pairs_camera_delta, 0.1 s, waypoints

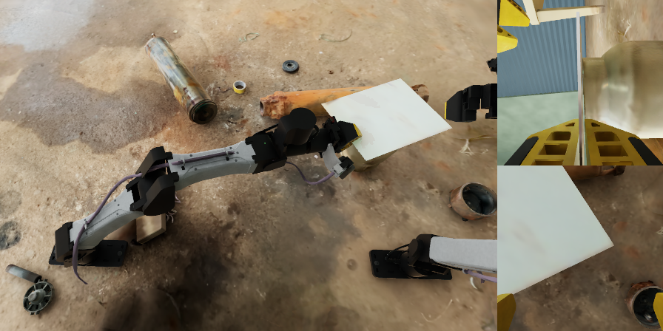R 479 -112 538, 2 0 100, 100 3 -2, 94. L 266 -75 631, 98 -14 15, -8 43 90, 1. Camera 744, -1 -45 -89

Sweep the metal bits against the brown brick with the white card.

R: position x=+0 y=+0 z=+0 rotation rx=+0.1 ry=+0.0 rz=+0.0 grip=+1 | L: position x=+6 y=+8 z=-8 rotation rx=-0.6 ry=+2.4 rz=+0.1 grip=-1
